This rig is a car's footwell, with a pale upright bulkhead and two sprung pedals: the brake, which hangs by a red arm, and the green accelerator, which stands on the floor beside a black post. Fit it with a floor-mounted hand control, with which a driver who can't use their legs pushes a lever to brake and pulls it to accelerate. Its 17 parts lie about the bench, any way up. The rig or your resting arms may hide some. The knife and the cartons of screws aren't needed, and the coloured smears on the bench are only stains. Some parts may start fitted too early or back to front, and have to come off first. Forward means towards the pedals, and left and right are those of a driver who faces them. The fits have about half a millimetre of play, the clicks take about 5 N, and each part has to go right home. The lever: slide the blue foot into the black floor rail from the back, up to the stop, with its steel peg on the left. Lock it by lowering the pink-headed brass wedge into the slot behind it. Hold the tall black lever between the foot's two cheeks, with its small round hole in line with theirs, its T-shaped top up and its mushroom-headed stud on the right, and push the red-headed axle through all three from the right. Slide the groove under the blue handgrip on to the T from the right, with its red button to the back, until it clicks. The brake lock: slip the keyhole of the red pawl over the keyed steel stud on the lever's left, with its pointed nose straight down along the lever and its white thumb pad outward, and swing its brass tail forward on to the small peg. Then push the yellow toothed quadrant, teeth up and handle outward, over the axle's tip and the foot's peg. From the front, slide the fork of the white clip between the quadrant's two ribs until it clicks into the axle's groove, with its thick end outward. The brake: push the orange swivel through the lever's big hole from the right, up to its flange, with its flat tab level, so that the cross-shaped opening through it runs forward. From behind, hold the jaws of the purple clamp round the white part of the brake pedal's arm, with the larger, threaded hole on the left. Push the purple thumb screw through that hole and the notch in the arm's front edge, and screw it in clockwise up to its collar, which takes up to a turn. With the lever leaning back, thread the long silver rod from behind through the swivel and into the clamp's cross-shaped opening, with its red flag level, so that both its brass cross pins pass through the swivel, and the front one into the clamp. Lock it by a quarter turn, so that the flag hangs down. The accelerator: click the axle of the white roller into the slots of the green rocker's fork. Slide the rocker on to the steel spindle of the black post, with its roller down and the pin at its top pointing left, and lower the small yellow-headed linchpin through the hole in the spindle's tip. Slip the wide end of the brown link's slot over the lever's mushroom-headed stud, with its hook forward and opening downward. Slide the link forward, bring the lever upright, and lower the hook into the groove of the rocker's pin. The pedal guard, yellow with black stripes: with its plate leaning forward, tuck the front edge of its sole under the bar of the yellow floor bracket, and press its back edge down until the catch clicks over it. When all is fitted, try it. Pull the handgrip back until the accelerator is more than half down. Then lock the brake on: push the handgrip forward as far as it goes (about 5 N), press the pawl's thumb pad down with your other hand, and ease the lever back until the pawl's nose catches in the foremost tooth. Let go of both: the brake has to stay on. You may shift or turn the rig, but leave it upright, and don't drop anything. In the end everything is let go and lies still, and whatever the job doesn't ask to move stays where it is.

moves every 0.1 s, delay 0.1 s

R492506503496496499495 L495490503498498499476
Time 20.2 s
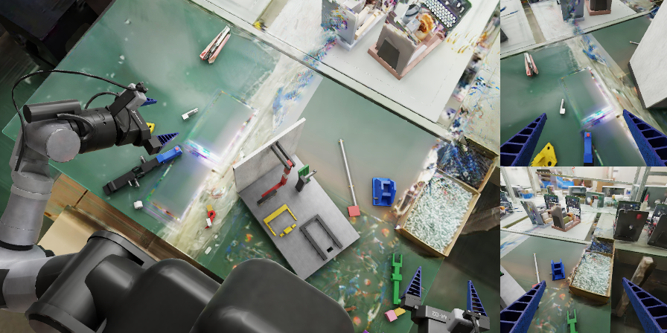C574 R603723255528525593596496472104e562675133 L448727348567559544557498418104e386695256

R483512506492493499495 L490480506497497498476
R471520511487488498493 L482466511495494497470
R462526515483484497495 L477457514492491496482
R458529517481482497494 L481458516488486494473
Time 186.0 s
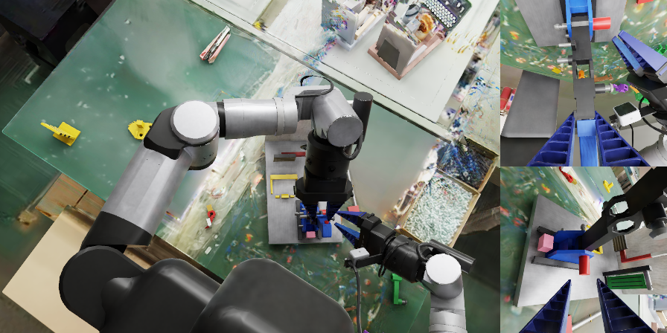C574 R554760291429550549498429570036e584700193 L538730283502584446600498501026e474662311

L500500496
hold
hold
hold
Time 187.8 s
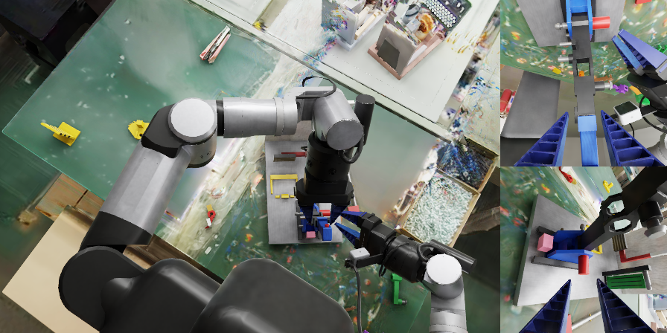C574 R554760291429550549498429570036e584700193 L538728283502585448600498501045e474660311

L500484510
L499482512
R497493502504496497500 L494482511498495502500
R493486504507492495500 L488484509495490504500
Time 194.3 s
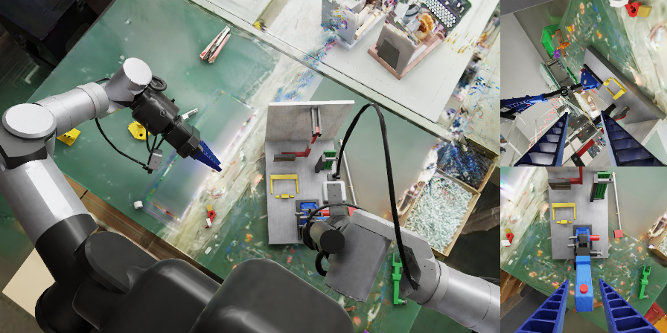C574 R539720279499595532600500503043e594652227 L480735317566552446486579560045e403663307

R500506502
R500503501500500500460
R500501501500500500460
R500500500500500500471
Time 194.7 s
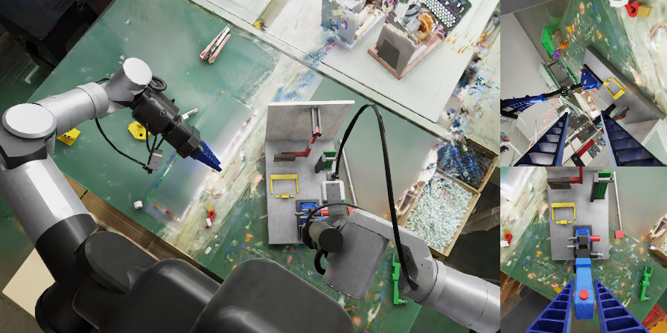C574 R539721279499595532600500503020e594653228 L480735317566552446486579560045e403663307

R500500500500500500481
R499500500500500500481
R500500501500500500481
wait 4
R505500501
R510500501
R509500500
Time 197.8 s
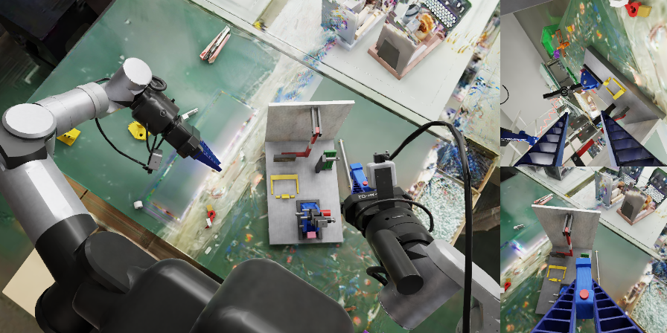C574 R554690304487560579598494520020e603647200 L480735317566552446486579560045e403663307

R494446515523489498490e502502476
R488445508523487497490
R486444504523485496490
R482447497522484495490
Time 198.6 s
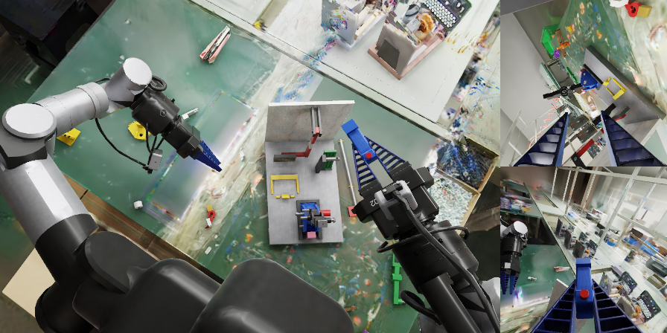C574 R539646303451507587577457547020e601639181 L480735317566552446486579560045e403663307

R471475473517482489490
R471483469516482488490
R470490466516481485490
R471499465514482485490
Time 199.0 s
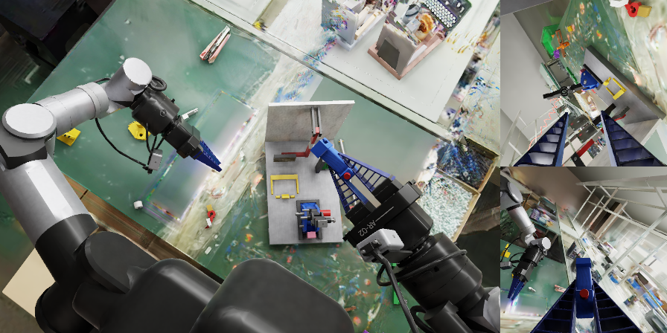C574 R525638290429499570552432551020e598630176 L480735317566552446486579560045e403663307

R473505466514482485490
R475514465513482483490
R478521466512483482490
R483528469511484481490
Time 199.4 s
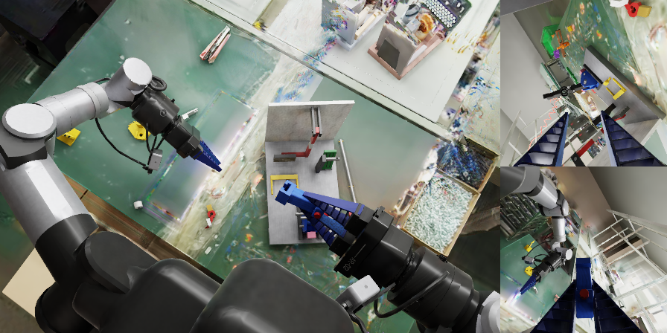C574 R514644276414508550519413546020e598629175 L480735317566552446486579560045e403663307

R485534470511484480490
R490539473510485479490
R493543476509485478490
R499547481508486478490
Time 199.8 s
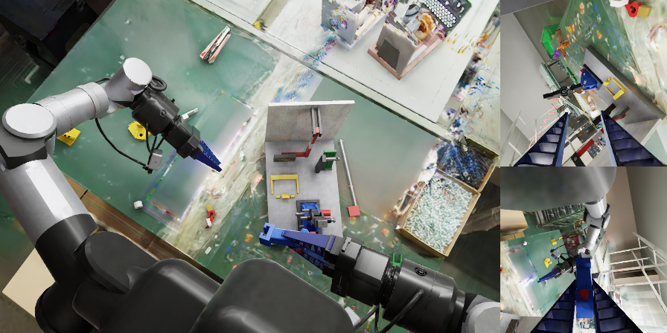C574 R510660265410531532480407532020e598629177 L480735317566552446486579560045e403663307

R504550484508487477490
R511552490507489476490
R515552494507490476490
R521551500507491475490
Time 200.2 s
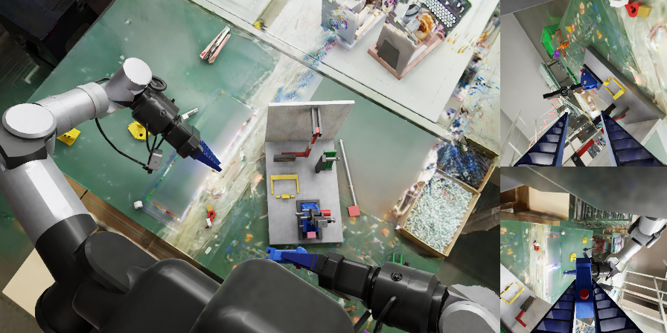C574 R515683260422559523443419516020e600630182 L480735317566552446486579560045e403663307

R524550503506492475490e504507517
R529546509506493475490e504507519
R531542513506494475490
R536538519506496474490
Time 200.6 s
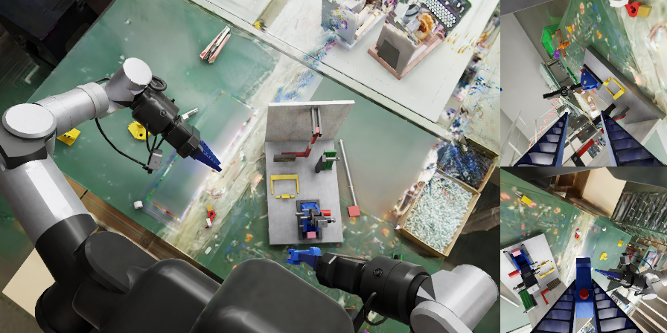C574 R528703264448582523416446503020e601632190 L480735317566552446486579560045e403663307

R538534521507497475490
R538528525507499476490
R537524526506499476490
R528517524505500480490
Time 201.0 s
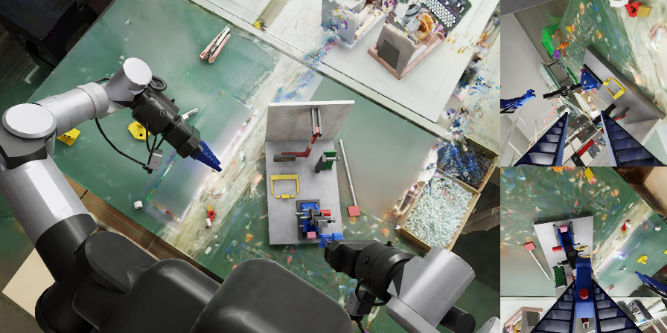C574 R544716274481593530402481497020e600633200 L480735317566552446486579560045e403663307

R520512520504501484490e497510526
R509507512502500491490e498509518
R500504506501500496490
R499502504
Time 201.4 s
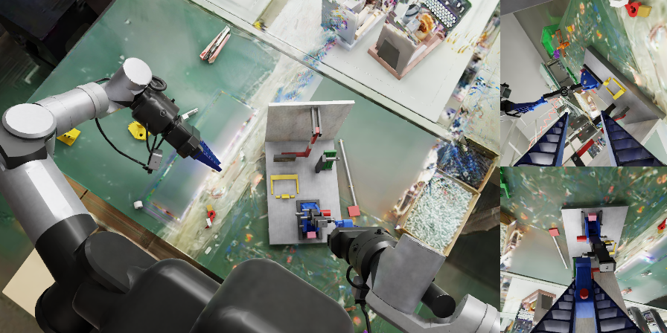C574 R550719280496594534400497498020e600635209 L480735317566552446486579560045e403663307

R497502502
R495502502500500498490
R493502502
R491502502
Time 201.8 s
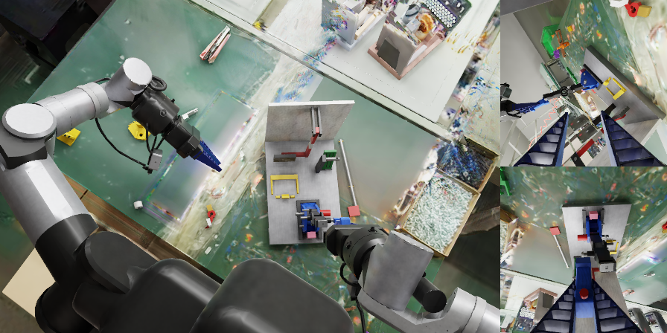C574 R548720281498594534400499498020e599635212 L480735317566552446486579560045e403663307

R490502501
R493501500
R497500500
hold
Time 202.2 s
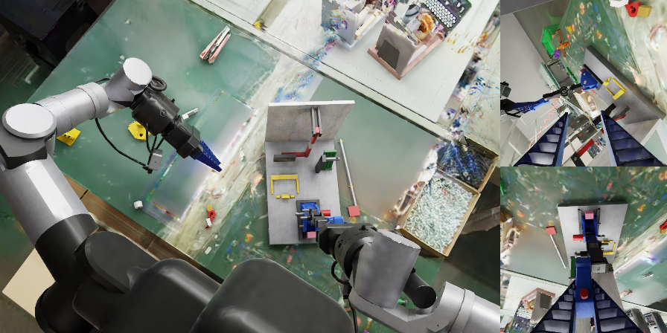C574 R545721281498594534400499498020e598636215 L480735317566552446486579560045e403663307

hold
R500499500501500499490
R500498500502500498490
R499499499
hold
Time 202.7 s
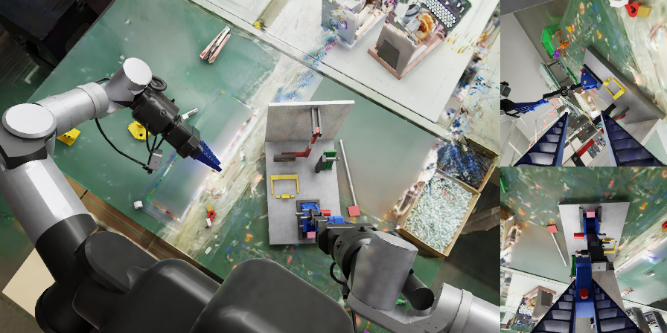C574 R545720281500594535400501498020e598635216 L480735317566552446486579560045e403663307

R499500499
R498500499
R498500499
R498500499
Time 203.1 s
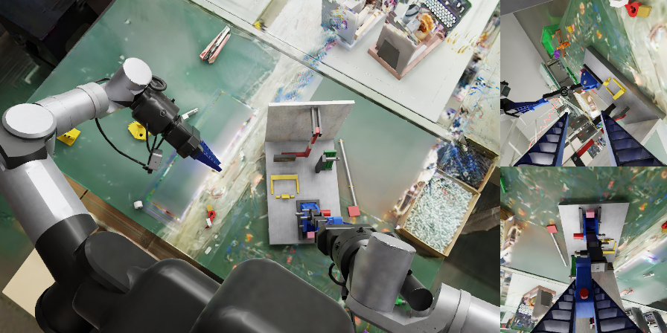C574 R545720281500594535400501498020e597635216 L480735317566552446486579560045e403663307

hold
R498499500
R498499501
R498499501
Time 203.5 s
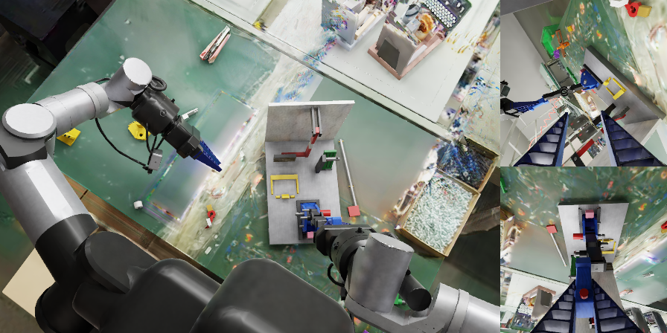C574 R544720281500594535400501498020e597635217 L480735317566552446486579560045e403663307

R498500500
hold
R498500500
R497500500
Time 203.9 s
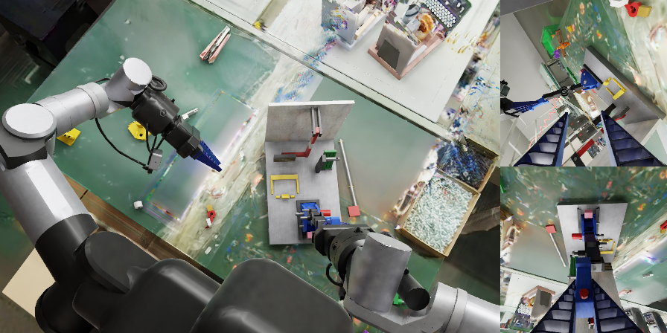C574 R544720281500594535400501498020e597635217 L480735317566552446486579560045e403663307

R497500500
hold
hold
hold
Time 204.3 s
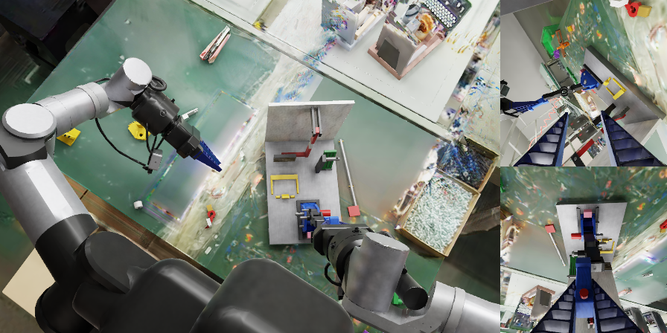C574 R543720281500594535400501498020e597635218 L480735317566552446486579560045e403663307

R494500499
R491500499
R492500499
R494500500
R492500500
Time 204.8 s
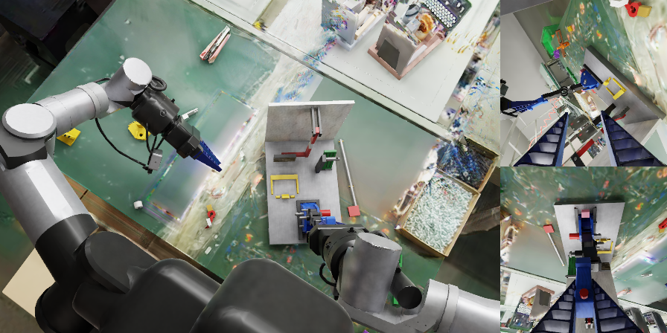C574 R541720281501594535400502498020e596636221 L480735317566552446486579560045e403663307

R492500499
R494500499500499499490
R495500500
R495500500
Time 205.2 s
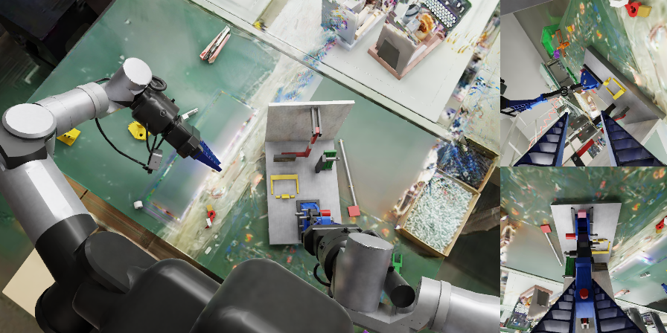C574 R538720281501594535400502497020e595636223 L480735317566552446486579560045e403663307

R496500500
R496500500
R497500500
R497500500
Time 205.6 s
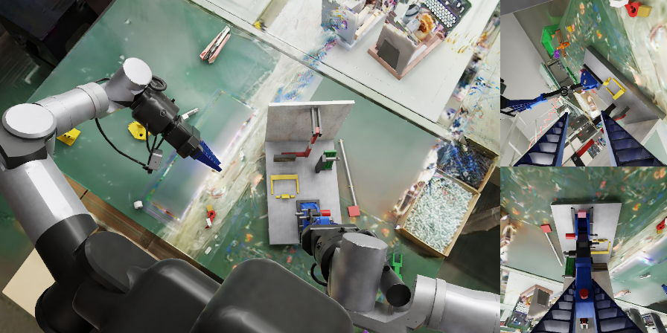C574 R538720281502594535400503498020e594636224 L480735317566552446486579560045e403663307

R497500500
R497500500
R497500500
R497500500
R497500500
R497500500
R497500500
R497500500
R497500500
R497500500
R498500500
R500500500500500500490
R500500500500500500521
R499500500500500500521
R499500500500500500517
hold
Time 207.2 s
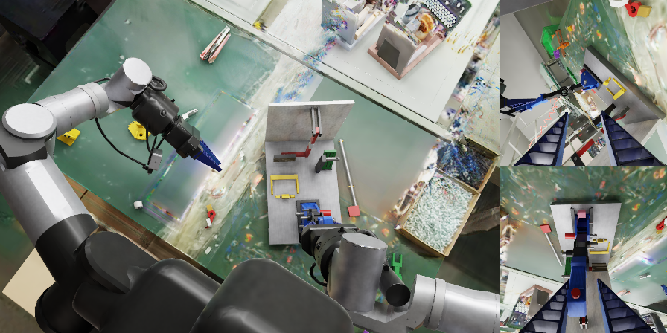C574 R538720281502594535400503498040e594635224 L480735317566552446486579560045e403663307

hold
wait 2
R501497499
R500494498
R500491497
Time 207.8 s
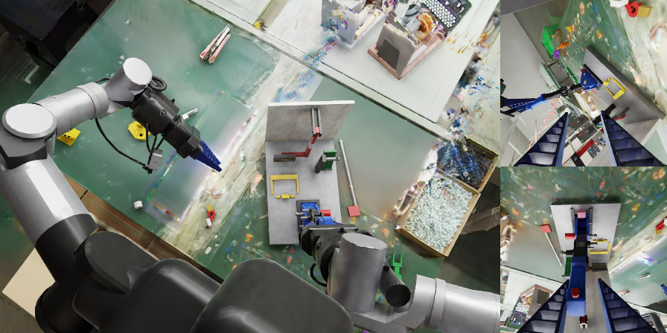C574 R538719281502594535400503498040e594635224 L480735317566552446486579560045e403663307

R500490497
R500486496
R500483495
R501480491499504503500 L499503498503504499500
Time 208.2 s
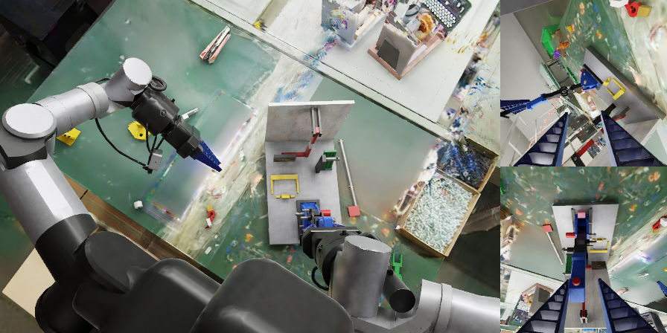C574 R538714279502594535400503498040e594631220 L480735317566552446486579560045e403664308

R502479486497509505500 L497506496506509497500
R504473481495515509500 L496509493509515495494
R506467477494519512500 L495512492512519494494
R508466480494522513500 L495513491514520493494
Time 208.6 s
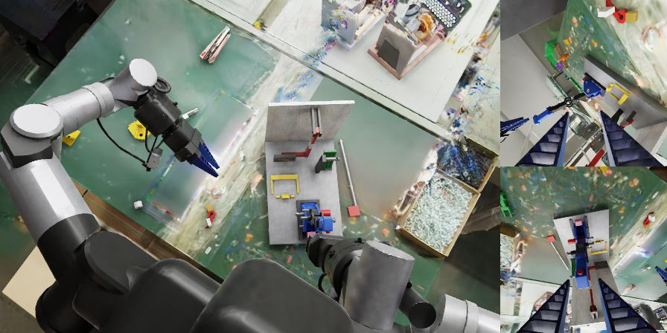C574 R539704270496596527402491519040e596626211 L478739313558555440505571570040e406666309

R509469482493523513500 L494513490514521493500
R509472484493522514500 L494513490514522493500
R510474485493522514500 L495513490514522492500
R511478488493523514500 L494513489514521493500
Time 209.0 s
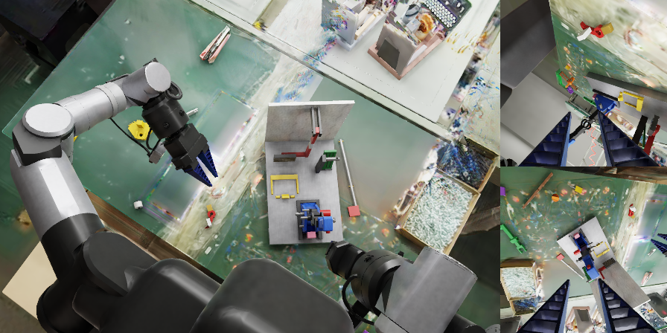C574 R542692261484597519417476551040e597623197 L475746309544563436537552577038e409668310

R511481490493523514500 L494514489514522493500
R512484491492523514500 L495514489514522493500e501504499
R513486493492523514500 L496514489514521493500
R513489495492523514500 L495513488514522492500
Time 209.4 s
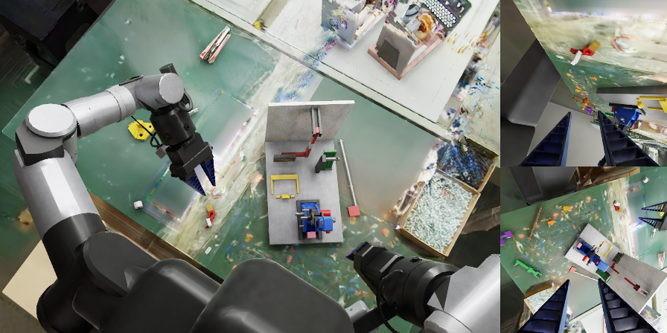C574 R547685257470594516445469578040e597624186 L472752305531572438565531569038e409669310

R514492496491523514500 L494513489514522493500
R515496499491523514500 L493513490513521493500
R515498501492524514500 L493513488513521493500
R516501503492524514500 L494512490511517495500
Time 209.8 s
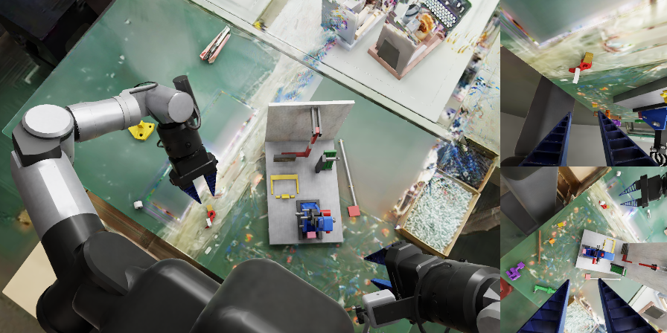C574 R552683255456588517481472594040e597625179 L469758301521582446587510549038e408669309

R516504505492523514500 L496509491508513496500
R517507508492523514500 L497510492506510497500
R518510510491523514500 L498511492505508498500
R519513512491523515500 L499510493503505498500
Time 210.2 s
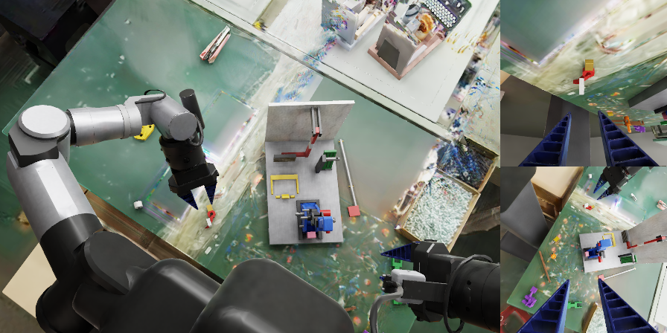C574 R559686258446581523518484597040e597627176 L468762298517586452594502535038e407668309

R519515514492523515500 L501509493502504498500
R520518516492524514500 L500506496
R520520518491523514500 L500502498
R520523520491522514500
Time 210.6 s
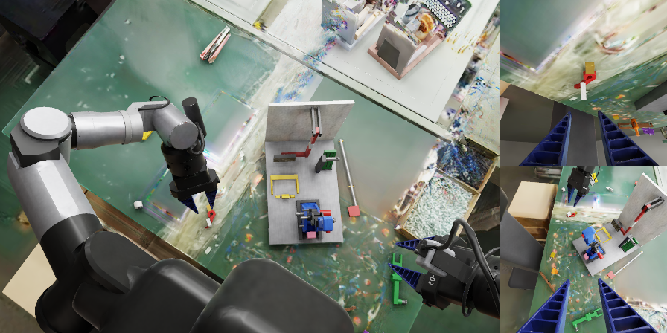C574 R566693265439571534551503586040e599630177 L468765296517587453595499532038e407669308

R521525521492522513500
R519524519493519511500
R516522517494515509500
R512518515496511506500
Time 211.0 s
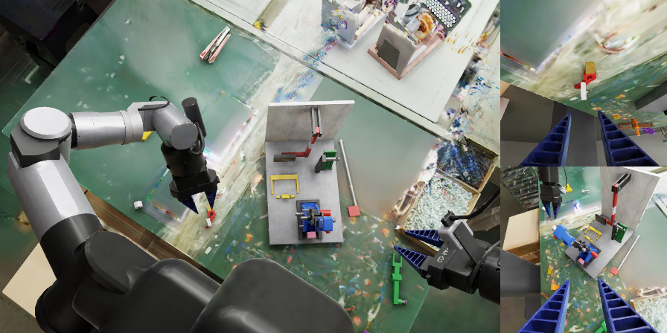C574 R574702273438565544570521568040e601634182 L468765296517587453595499532038e407669308

R510515512497509505500
R508511509498507504500
R507509507498505503500
R504504504499503502500
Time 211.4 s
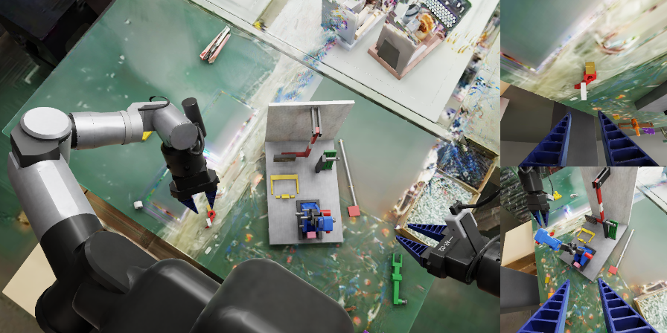C574 R577707276439563548575527561040e602637185 L468765296517587453595499532038e407669308

R502502502
hold
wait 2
L502508494
L504517489500499501500
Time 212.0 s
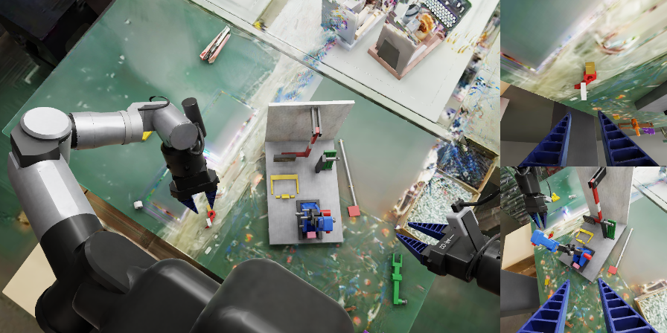C574 R577708277439563548575528560040e602638186 L468766296517587453595499532038e407670308

L503512490
L502509493
L503511494
L502512492
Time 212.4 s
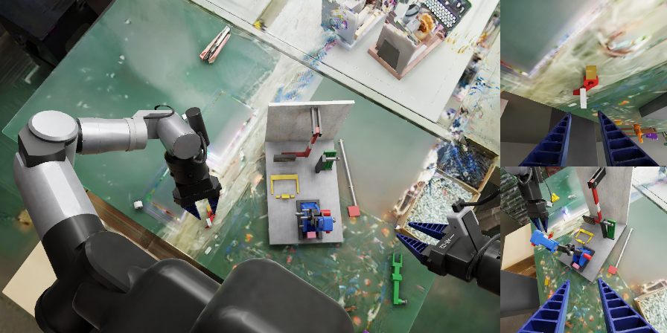C574 R577708277439562548575528560040e602638186 L469771292516587453595500532038e408673308

L501506496
L501505497
L502506496
L501506495
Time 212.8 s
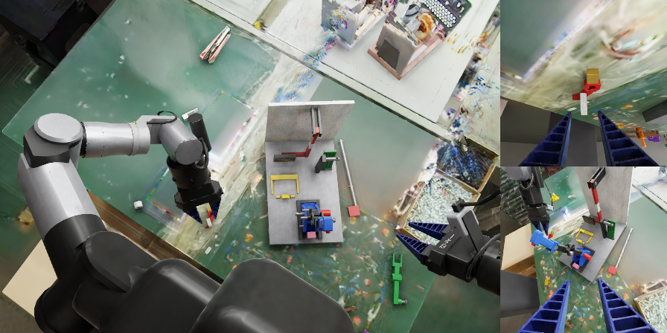C574 R577708277439562548575528560040e602638186 L470774290516587453595500532038e409675308

L501505497
L501503499
L501503499
L501504498
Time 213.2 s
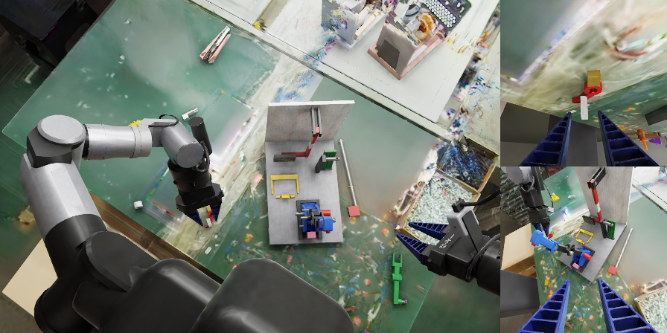C574 R577708277439562548575528560040e602638186 L470776290516587453595500532038e409677307

L501504497
L501503498
L500502499500499500462
L500501499500499500462
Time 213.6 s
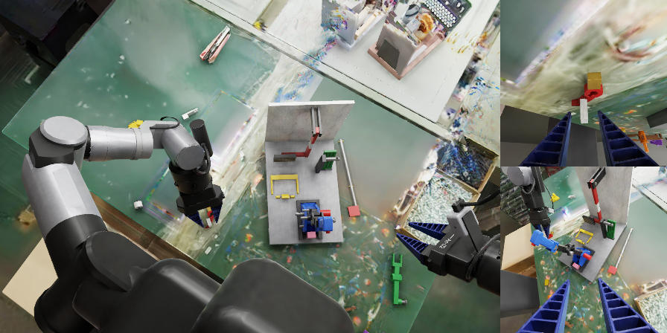C574 R577708277439562548575528560040e602638186 L471777289517587453595500533023e410677307

L500500499500500500478
L500499500500500500492
L500499500500500500492
L500499500500500500492
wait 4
L500489501
L500478500
